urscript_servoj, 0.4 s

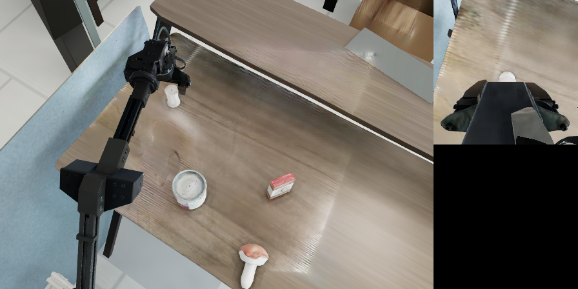R joints 23 49 -42 0 73 -1, 461 197 70, 17 8 -98, 39 -92 -1, 49. Camera 125 -160 765, 36 25 -90, 57 -82 0
servoj([0.4035, 0.8467, -0.7366, 0.0045, 1.2807, -0.0106])
rq_move(7)

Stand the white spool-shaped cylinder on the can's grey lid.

servoj([0.3999, 0.8883, -0.7073, 0.0043, 1.2225, -0.0138])
rq_move(163)
